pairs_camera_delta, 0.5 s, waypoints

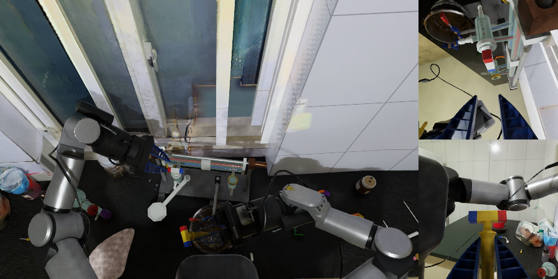R -33 251 890, -94 22 -26, -31 -87 38, 16. L -134 78 1039, 73 38 57, 23 -92 32, 27. Camera 1316, -2 -45 -89

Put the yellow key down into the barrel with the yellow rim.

R: rotation rx=+0.0 ry=+0.1 rz=+0.0 grip=-16 | L: position x=+37 y=+60 z=-150 rotation rx=+27.2 ry=+18.6 rz=+27.8 grip=+1
